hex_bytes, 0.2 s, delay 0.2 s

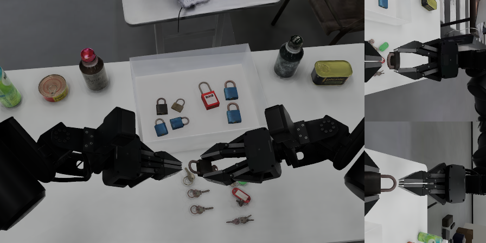R 54 633 252, -91 41 -7, -8 -1 100, 31. L -19 618 245, 85 52 6, 6 1 -100, 2. Camera 870, 0 88 48, 100 0 0

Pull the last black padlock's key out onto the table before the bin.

80B8028388069EA800D2A77F7FA85480FA5080DAEC
